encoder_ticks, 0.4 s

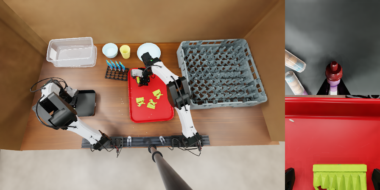R joints 25 142 115 -53 -27 -67, 425 45 19, -7 48 -87, 100 8 -3, 83. L joints 43 121 81 -61 -9 44, 238 495 18, -22 0 -97, -4 -100 1, 9. Camera 29 30 895, 31 -1 -95, -2 -100 0
2338,3661,3353,1447,1741,1289,83,2534,3420,2975,1357,1950,2552,9

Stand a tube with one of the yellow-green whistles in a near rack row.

2334,3662,3338,1468,1743,1291,84,2534,3417,2976,1353,1951,2552,4
